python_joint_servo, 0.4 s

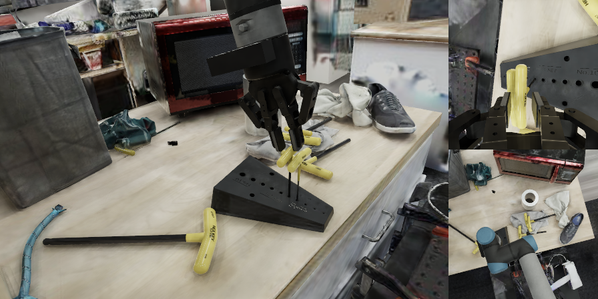R joints -171 -76 105 -102 -90 -90, 447 207 141, -27 -3 -96, 95 16 -28, 24. Camera 194 575 369, 65 -59 -48, -70 -71 -8
arm.servo_j([-2.986, -1.330, 1.828, -1.787, -1.565, -1.577])
arm.gripper.move(0.024)

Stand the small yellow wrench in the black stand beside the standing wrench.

arm.servo_j([-2.986, -1.351, 1.685, -1.622, -1.565, -1.578])
